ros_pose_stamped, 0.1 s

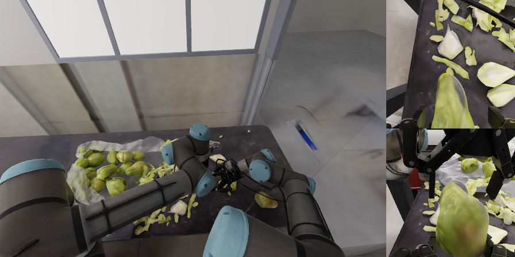R 349 -164 169, -2 79 -62, 100 3 1, 64. L 353 -109 208, -12 -2 -99, 98 16 -12, 87. Camera -44 -50 974, 70 -5 -71, -8 -100 -1
right_pose: {position: {x: 0.3487, y: -0.1636, z: 0.1690}, orientation: {x: -0.624, y: -0.648, z: -0.306, w: 0.311}}
right_gripper: {position: 0.0640}
left_pose: {position: {x: 0.3526, y: -0.1091, z: 0.2084}, orientation: {x: -0.646, y: -0.761, z: 0.046, w: 0.041}}
left_gripper: {position: 0.0871}

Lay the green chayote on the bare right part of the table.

right_pose: {position: {x: 0.3510, y: -0.1673, z: 0.1694}, orientation: {x: -0.626, y: -0.647, z: -0.306, w: 0.310}}
right_gripper: {position: 0.0241}
left_pose: {position: {x: 0.3533, y: -0.1090, z: 0.2101}, orientation: {x: -0.646, y: -0.761, z: 0.046, w: 0.040}}
left_gripper: {position: 0.0874}
